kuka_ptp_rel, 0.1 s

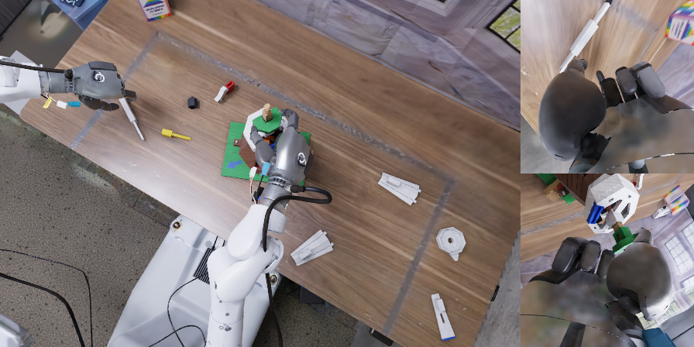R joints -59 2 -24 -131 -66 -42 33, 565 -21 261, 41 64 -65, -85 53 -1, 59, tips -43 -133 239, -43 -207 241, -13 -152 139, 9 -147 136, 26 -157 126. L joints 58 70 -1 -88 49 -50 -11, 485 392 109, 14 10 -99, 85 -51 7, 26, tips -35 141 237, -34 174 237, -12 143 142, 9 141 144, 23 151 131. Camera 318 -134 956, 20 11 -97, 48 -88 0

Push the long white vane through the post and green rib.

R: GRIP(16.1)
L: PTP_REL {A1 -0.49, A2 -0.19, A3 0.36, A4 0.34, A5 0.78, A6 -0.17, A7 -0.05}
L: GRIP(28.6)
